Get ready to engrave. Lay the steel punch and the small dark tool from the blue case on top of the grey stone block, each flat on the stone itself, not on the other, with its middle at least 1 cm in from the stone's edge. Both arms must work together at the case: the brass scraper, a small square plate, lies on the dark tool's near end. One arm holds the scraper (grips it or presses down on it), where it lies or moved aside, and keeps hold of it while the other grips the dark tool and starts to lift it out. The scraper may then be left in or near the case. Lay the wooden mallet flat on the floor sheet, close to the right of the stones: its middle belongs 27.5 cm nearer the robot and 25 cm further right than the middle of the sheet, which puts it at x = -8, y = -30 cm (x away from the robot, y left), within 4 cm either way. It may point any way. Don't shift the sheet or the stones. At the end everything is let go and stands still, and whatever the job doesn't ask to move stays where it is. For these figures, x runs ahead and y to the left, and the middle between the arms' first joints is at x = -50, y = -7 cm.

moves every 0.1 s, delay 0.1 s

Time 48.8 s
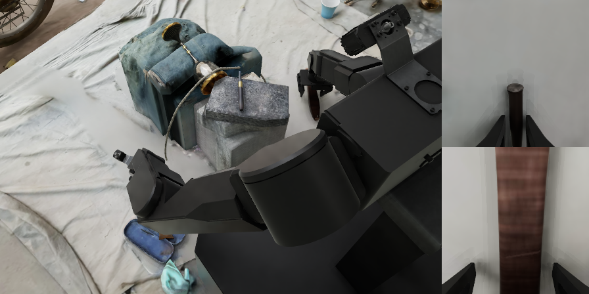C560 R578784470501600501600499501066e604695410 L447785392499596527546477585017e466684328

L498503500
L500500500
L500500500500500500500
L501499501
hold
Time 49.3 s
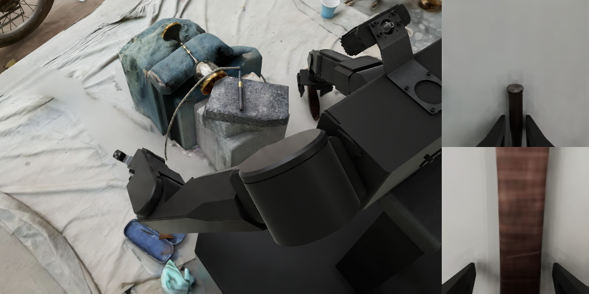C560 R578784470500600501600500501066e604695410 L447785393499596527546476585017e466684329

hold
hold
hold
hold
R500500500500500500460 L500500499500500500483
R500500500500500500460 L500500500500500500483
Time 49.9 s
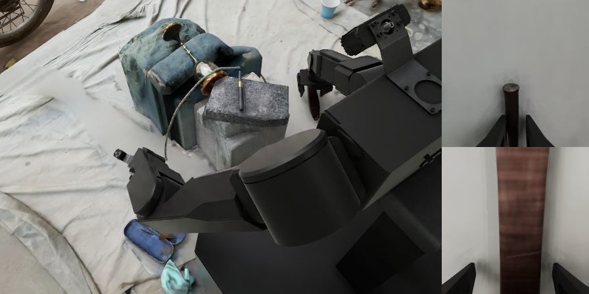C560 R578784470500600501600500501059e604695410 L447784393500596527547476585014e466684329

R500500500500500500467 L500500500500500500491
R500500500500500500487 L499500499500500500491
R500500500500500500488 L500501499500500500491
R500500500500500500488
R500497500 L499494499
R500493500 L499487499
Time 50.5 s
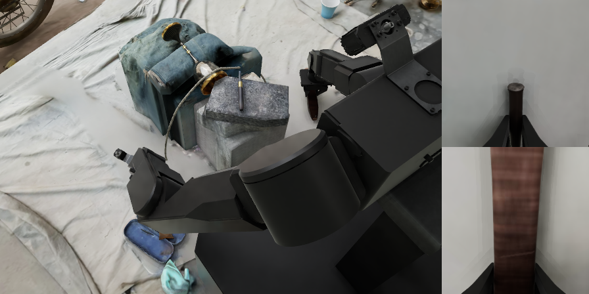C560 R578784471500600501600500500031e604695409 L447784393500596527546476585010e465683328

R500487501 L500472499
R502484500 L504464495
R500483501 L514452488503509503491
R497483501 L522444484505515506491
R491486496501497499490 L527437478506518507491
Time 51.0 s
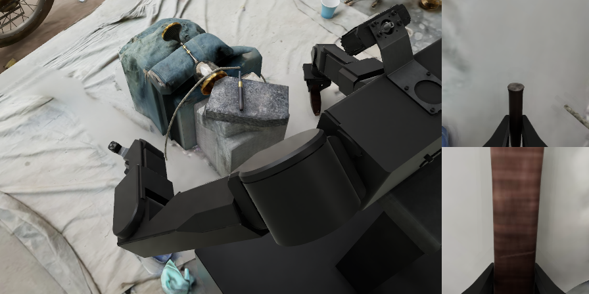C560 R580777471500600500600500498031e607697405 L447767389496596527550478584010e457679314

R485490491500495499490 L530436476506517506491
R479496483499494500490 L531435476506517506491
R476499480499493500490 L530435476505518506491
R475501478499493499490 L530436477505517507491
R475501478499493499490 L528436480505516507491
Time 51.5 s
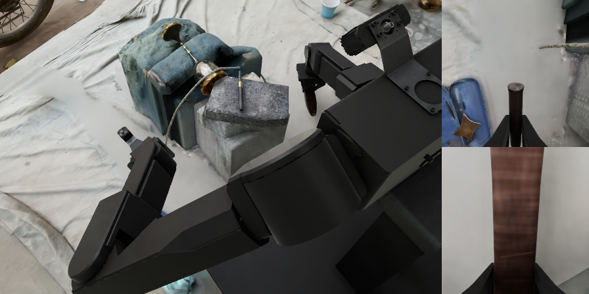C560 R573774466500600499600500506031e605700400 L457737376492594534572482567010e446665293

R474500478499493500490 L531435494504519506491
R475500478499493500490 L528433506504520507491
R478502480499493499490 L527430523506521506491
R480504482499493499490 L529434527504522506491
R484507486499495499490 L533445532503520507491
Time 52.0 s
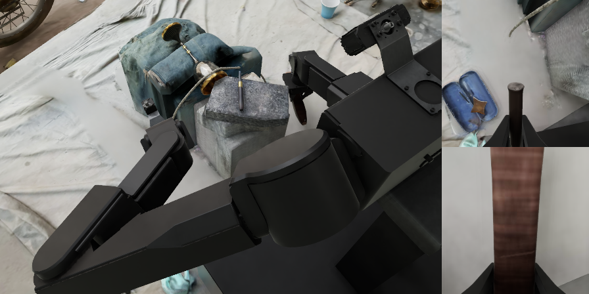C560 R561774457500600497599500516031e601702395 L470708373494592538591489540010e440650294

R488510487 L541454536503519505491
R492514490 L556470538500517502491
R494517490 L557479538499512502491
R496515491 L564488540497512501491
R493510496 L564493539497511502491
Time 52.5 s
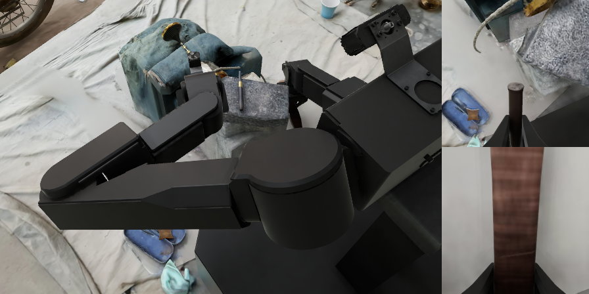C560 R558780452501600496598500519031e598702394 L493692388498593536599495516010e440645324

R491506501 L558497540497509503491e536482589
R492504501 L555500540496509504491e541478581
R494504500 L538506535499505505491
R495504498 L528518528
R494503499 L514525517
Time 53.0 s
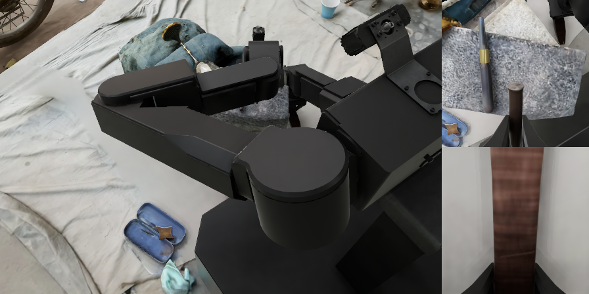C560 R558783452502600497598498519032e597702396 L522692403501595531600499500010e457641360

R494502499 L510528510e514515509
R494502499 L508520507e510509507
R495501498 L505512505
R495500498 L502507504
R495500499 L502505503
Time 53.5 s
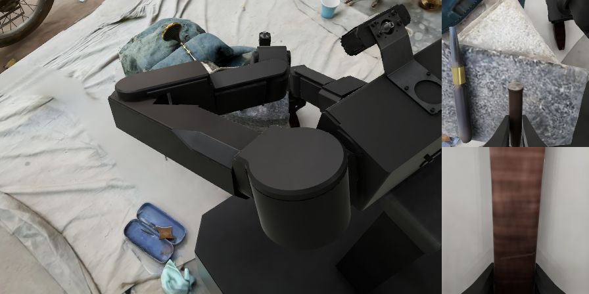C560 R558784453502600497598498520032e596701397 L525700407500595530600499502010e462645364

R495500499 L501504503
R495500498 L501503503
R496500498 L501503503
R497500499 L501503503
L501502502
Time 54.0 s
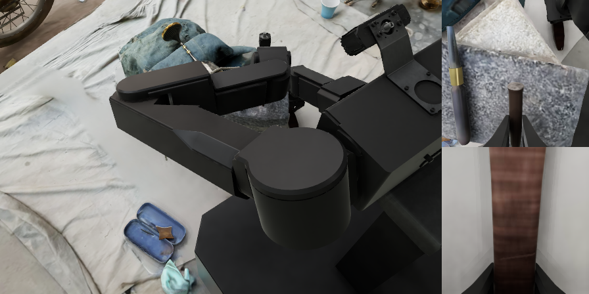C560 R557784452502600496598499520032e596701397 L525700407500596530600499502010e463646364

hold
hold
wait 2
L500503501
L500506501
L500506500
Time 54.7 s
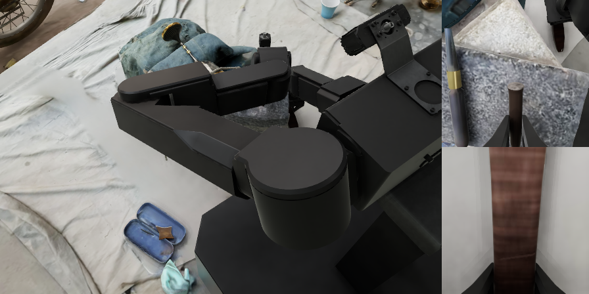C560 R556784452502600496598499520032e595701397 L526701408500595530600499503010e463646364

L500506500
L500506501
L499507500
L499507501
L499506501
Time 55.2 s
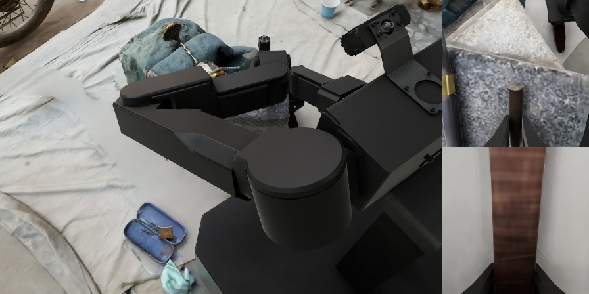C560 R556784452502600496598499520032e595701397 L526704408500595530600499503010e463649364

L499506500
L500500500
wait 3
R500500501500500500530 L500500501500500500519
R500500500500500500530 L500500501500500500519
R501500500500500500522 L500500500500500500516
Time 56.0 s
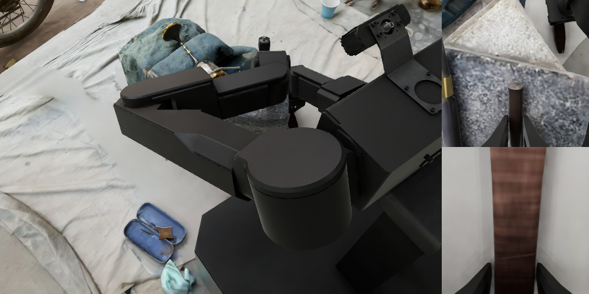C560 R556784452502600496598499520047e595701397 L526705409500595530600499503019e464649364

R502502498
R502502498
R502502498
R502502498
R502496498 L500495499
R502489499 L500490498
R502475503 L499478497
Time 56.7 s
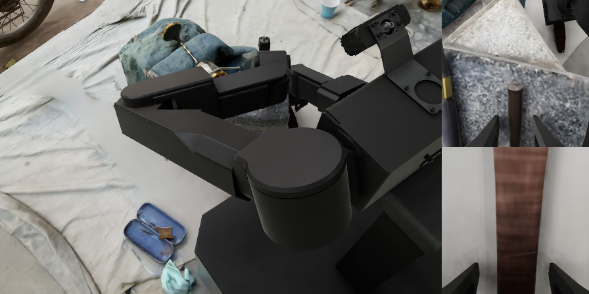C560 R556783452501600495598500520060e596701397 L526705408499596529600499504028e464648364

R504467505503500500500 L499467495
R507461513508499501500 L497459495503503500500
R510458519511499502500 L495459492503502500500
R510463518511500501500 L495463492
R514469517509500500500 L493468493
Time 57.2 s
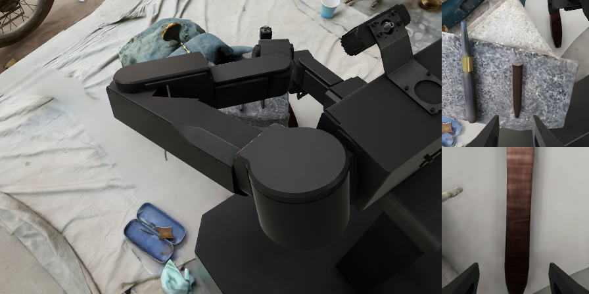C560 R556767455498600500598502520060e600704391 L525692405499596529600500503028e462640366

R512480512506500500500 L494478495e492474499
R510487508504500499500 L495484497e494478499
R508495503 L495486501503501501500
R508499502 L497492499
R508501501 L497494499
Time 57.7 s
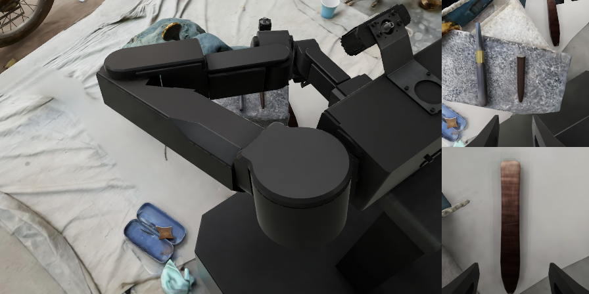C560 R557759459496600506598503519060e603704390 L524686403500596529600499503028e460632366

R508501501 L497494499
R508501501 L497495499
R506501501 L497495500
R503500500 L498495500
L499496500
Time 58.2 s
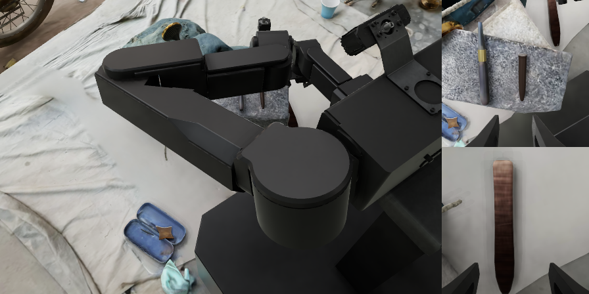C560 R559759459498600507598501519060e604704390 L523685403500596529600499503028e460631366

hold
hold
hold
hold
hold
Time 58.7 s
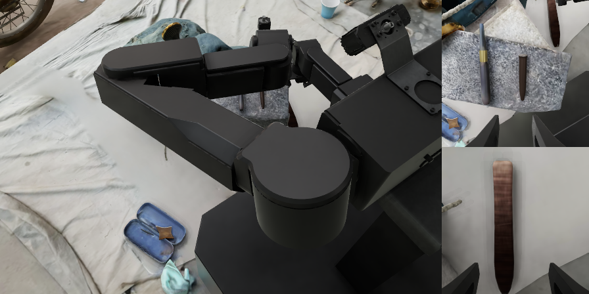C560 R559759459498600507598501519060e604704390 L523685403500595530600499502028e459631366

hold
hold
hold
hold
hold
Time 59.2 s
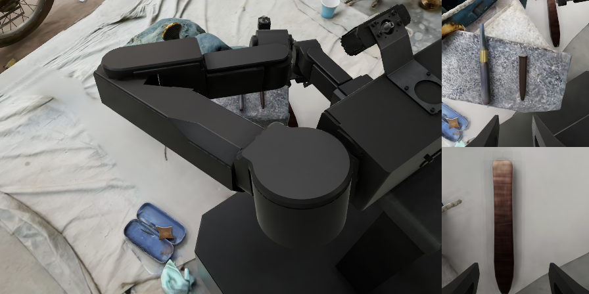C560 R559759459498600507598501519060e604704390 L523684403500595530600499503028e459631366

hold
hold
hold
hold
hold
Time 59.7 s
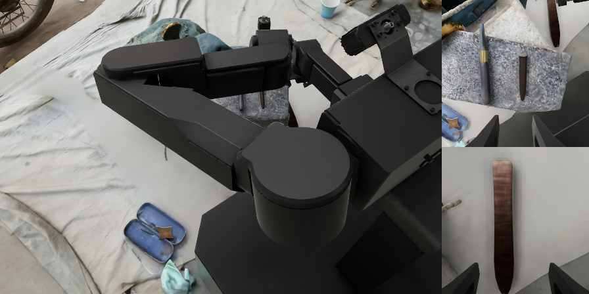C560 R559759459498600507598501519060e604704390 L523684403500595530600499503028e459631366

done
